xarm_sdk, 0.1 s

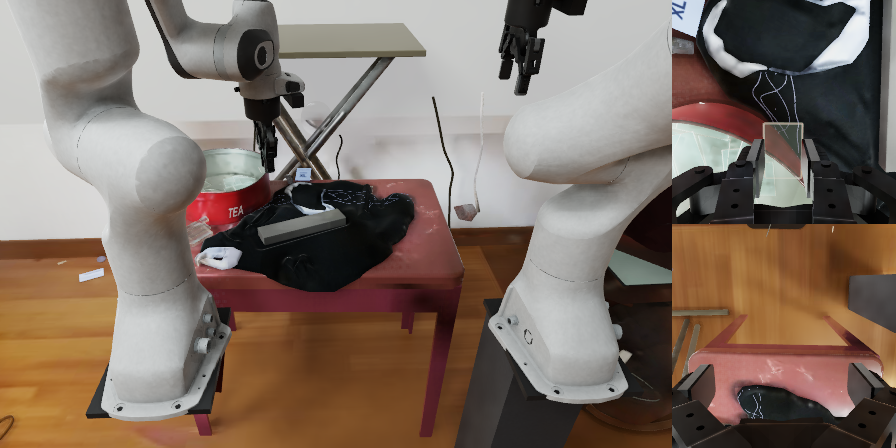R 336 -314 309, 3 0 -100, -100 1 -3, 85. L 406 178 121, 0 0 -100, -95 -31 0, 24. Camera -551 63 584, 83 -3 -55, -4 -100 0
right.set_servo_cartesian([335.9, -313.5, 308.7, -178.5, 0.3, -90.6])
right.set_gripper_position(849)
left.set_servo_cartesian([405.7, 177.7, 121.0, -179.9, 0.1, -72.2])
left.set_gripper_position(242)

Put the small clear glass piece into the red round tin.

left.set_servo_cartesian([423.7, 211.1, 121.9, -179.9, 0.1, -70.7])
left.set_gripper_position(3)
